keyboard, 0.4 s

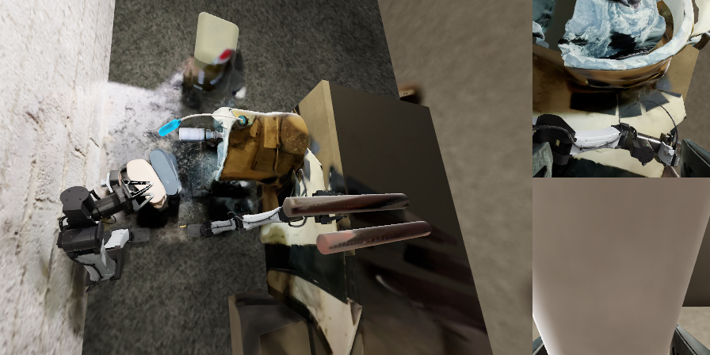R 480 530 76, 17 -98 1, 7 1 -100, 67. L -90 788 128, 84 18 50, 0 -95 32, 76. Camera 1336, 38 89 24, 92 -39 0

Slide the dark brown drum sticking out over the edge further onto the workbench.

R> a4 f11 l1
